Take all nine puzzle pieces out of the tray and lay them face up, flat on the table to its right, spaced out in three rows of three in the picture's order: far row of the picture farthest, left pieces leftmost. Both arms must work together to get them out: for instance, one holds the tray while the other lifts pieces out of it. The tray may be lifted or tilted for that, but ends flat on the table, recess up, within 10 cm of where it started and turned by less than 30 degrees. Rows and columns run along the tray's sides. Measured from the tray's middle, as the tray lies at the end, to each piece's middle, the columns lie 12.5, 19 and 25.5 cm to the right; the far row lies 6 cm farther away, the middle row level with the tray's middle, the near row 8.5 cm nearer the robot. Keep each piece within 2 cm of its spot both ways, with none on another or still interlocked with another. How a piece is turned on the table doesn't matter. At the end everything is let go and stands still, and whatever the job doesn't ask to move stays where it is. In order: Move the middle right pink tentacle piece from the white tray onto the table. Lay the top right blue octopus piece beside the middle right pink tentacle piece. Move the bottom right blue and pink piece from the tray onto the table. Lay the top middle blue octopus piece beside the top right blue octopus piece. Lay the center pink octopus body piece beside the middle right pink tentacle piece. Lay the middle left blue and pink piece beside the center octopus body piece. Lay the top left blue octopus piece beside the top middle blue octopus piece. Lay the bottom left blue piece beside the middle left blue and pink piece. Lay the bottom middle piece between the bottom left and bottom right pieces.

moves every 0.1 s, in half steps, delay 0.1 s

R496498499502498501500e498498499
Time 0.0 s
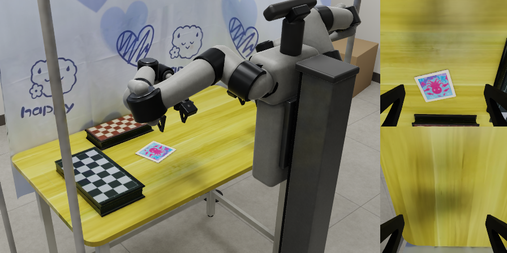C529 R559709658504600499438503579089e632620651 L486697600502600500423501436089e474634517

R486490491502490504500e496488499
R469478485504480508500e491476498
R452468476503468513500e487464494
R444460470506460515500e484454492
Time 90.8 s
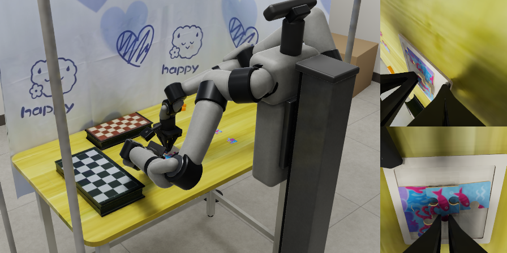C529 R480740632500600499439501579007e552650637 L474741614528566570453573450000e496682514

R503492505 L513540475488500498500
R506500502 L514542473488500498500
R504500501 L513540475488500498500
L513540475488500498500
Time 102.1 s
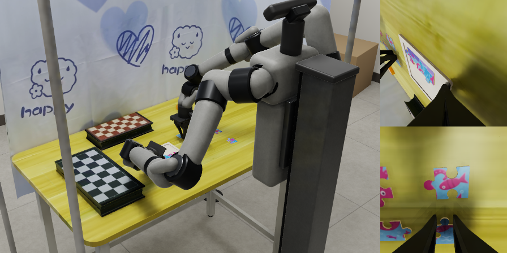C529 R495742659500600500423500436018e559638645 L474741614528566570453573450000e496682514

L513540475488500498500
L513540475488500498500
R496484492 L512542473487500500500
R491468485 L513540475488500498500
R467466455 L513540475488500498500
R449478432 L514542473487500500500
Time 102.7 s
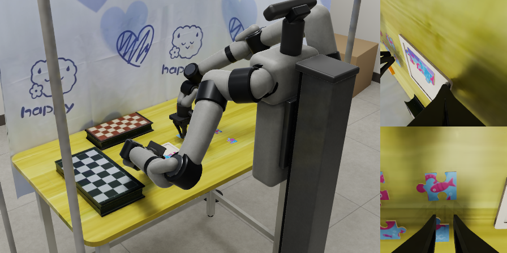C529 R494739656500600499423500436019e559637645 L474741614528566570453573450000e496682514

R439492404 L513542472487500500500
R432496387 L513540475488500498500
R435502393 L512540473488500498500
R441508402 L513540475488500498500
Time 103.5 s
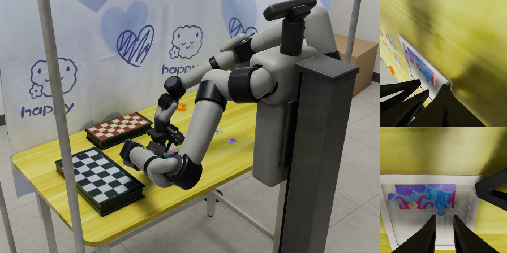C529 R475740626501600499424500435019e548641634 L474741614528566570453573450000e496682514

R501506506 L513540475487500500500
R499506507 L514542473488500498500
R500506503 L512542473488500498500
R498504499 L513540475488500498500
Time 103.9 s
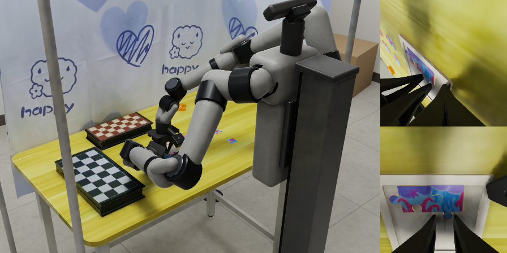C529 R476742628501600500423501436019e548642634 L474741614528566570453573450000e496682514

L513540475487500500500
L513540475487500500500
L513540475487500500500
L512542473487498500500
L514542473487500500500
L514540473488500498500
L513540475488500498500
L513540475488500498500
R501500498500500500481 L513540475488500498500
R503500500500500500481 L513540475488500498500
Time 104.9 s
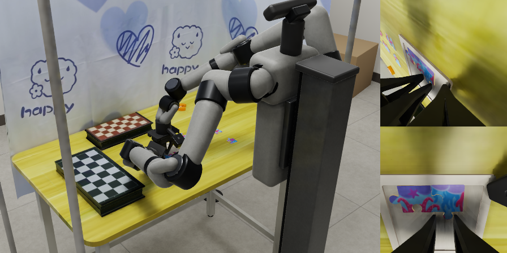C529 R476742628501600500423501436013e548642634 L474741614528566570453573450000e496682514

R503500500499500502492 L513540475488500498500
R500500500500500500493 L512540473488500498500
R502496504500500500493 L514540473488500498500
R500492503501500498493 L513540475488500498500
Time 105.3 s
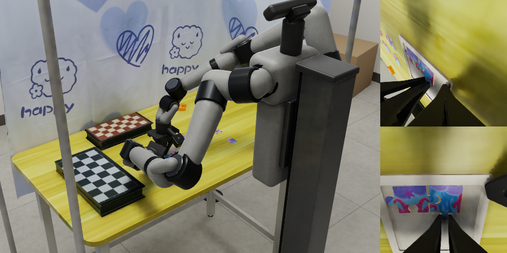C529 R476742628500600500423500436007e548642634 L474741614528566570453573450000e496682514

R501480506 L514542473488500498500
R500470503 L514540473488500498500
R501476506 L513540475488500498500
R502490510 L513542475488500498500
R504500511 L513540475488500498500
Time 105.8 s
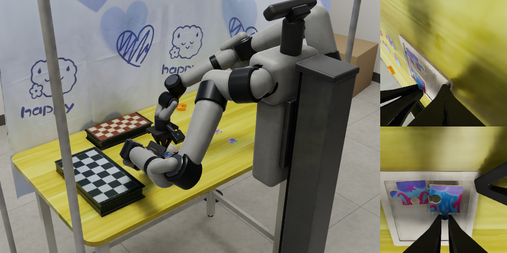C529 R475738627500600499424499435007e549640635 L474741614528566570453573450000e496682514

R504500508 L513540475488500498500
R503498505 L513540475488500498500
R503498505 L513540475488500498500
R503498505 L513540475488500498500
R502498504 L512540473488500498500
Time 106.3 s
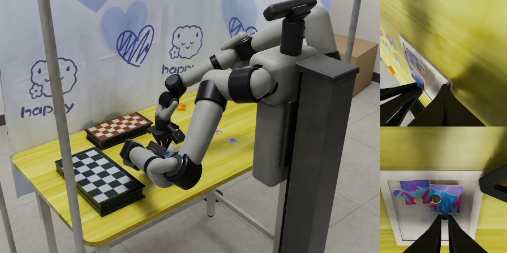C529 R476738628500600500424500435007e549640635 L474741614528566570453573450000e496682514

L512540473488500498500
L513540475488500498500
L513540475488500498500
R526494509 L512542473488500498500
R554488516 L514540473488500498500
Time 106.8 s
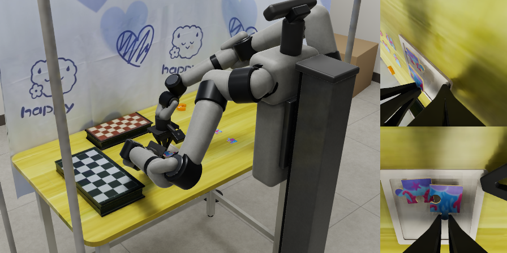C529 R477738628501600500424500435007e550639636 L474741614528566570453573450000e496682514

R587490535 L512540473487500500500
R603494548 L513540475487500500500
R611498550 L512542473487500500500
R608496545 L513540475487500500500
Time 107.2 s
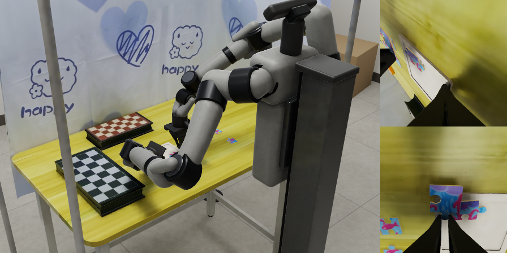C529 R494737632501600500424501435007e562632646 L474741614528565570453573450000e496681514

R589506537 L513540475487500500500
R571518530 L512542473487500500500
R534524518 L512542473487498500500
R509522505 L513540475487500500500
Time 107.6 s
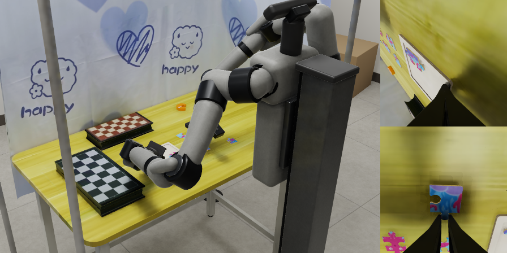C529 R511739639502600500423502436007e572627651 L474741614528566570453573450000e496681514

R494514498 L514542473487500500500
R493506496 L513540475488500498500
R494502498 L512542473488500498500
R493502499 L513542475488500498500
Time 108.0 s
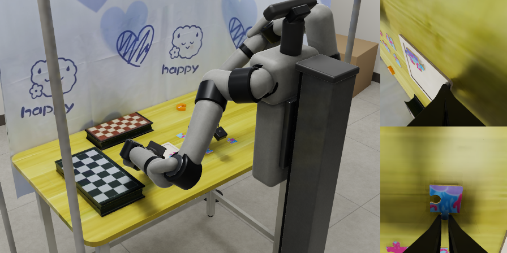C529 R513741639502600500423502436007e573628652 L474741614528566570453573450000e496681514

R493502499 L512540473487500500500
R493502499 L513540475487500500500
R496500499 L513540475487500500500
L513540475487500500500
L512542473487500500500
L512542473487500500500
L513540475488500498500
L513540475488500498500
L514542473487500500500
R500500500499500502533 L513542475487500500500
